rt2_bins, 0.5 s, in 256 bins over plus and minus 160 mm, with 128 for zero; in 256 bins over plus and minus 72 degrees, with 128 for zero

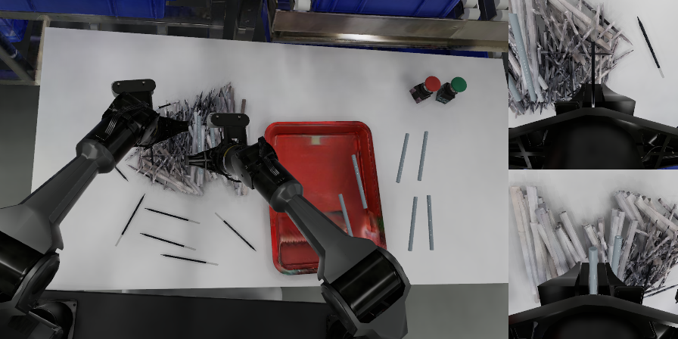R 357 10 55, 24 28 -93, -19 95 24, 8. L 387 154 79, 19 3 -98, -21 98 -1, 3. Camera 149 23 863, 23 -12 -97, 7 -99 14

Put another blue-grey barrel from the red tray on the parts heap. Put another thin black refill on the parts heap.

0 129 122 126 127 128 127 255 138 112 127 128 128 129 255
